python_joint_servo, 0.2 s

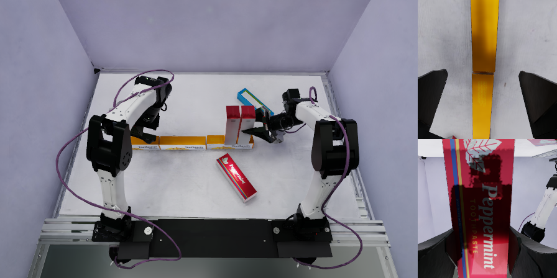R joints 2 111 74 -48 -60 96, 354 -129 153, 1 87 -50, -100 1 -1, 52. L joints -17 115 97 -81 -26 -109, 355 246 119, -1 49 -87, 100 0 -1, 91. Camera -160 6 960, 49 1 -87, 0 -100 -1
right.servo_j([0.033, 1.940, 1.298, -0.843, -1.051, 1.668])
right.gripper.move(0.052)
left.servo_j([-0.301, 2.004, 1.691, -1.408, -0.450, -1.906])
left.gripper.move(0.091)

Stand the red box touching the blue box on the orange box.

right.servo_j([0.033, 1.941, 1.298, -0.843, -1.054, 1.668])
right.gripper.move(0.044)
